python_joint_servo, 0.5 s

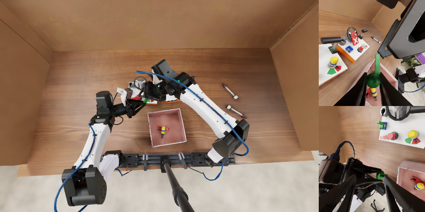R joints 39 103 99 -55 -29 46, 292 92 254, 3 66 -75, 2 -75 -66, 51. L joints 3 68 35 -11 64 1, 270 111 207, 36 -89 -29, -63 -46 62, 22. Camera 31 33 899, 31 -1 -95, -2 -100 0
right.servo_j([0.683, 1.804, 1.720, -0.961, -0.513, 0.811])
right.gripper.move(0.051)
left.servo_j([0.045, 1.186, 0.604, -0.196, 1.120, 0.022])
left.gripper.move(0.022)

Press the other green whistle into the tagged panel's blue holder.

right.servo_j([0.685, 1.840, 1.686, -0.967, -0.512, 0.815])
right.gripper.move(0.052)
left.servo_j([0.045, 1.179, 0.605, -0.182, 1.119, 0.013])
left.gripper.move(0.000)
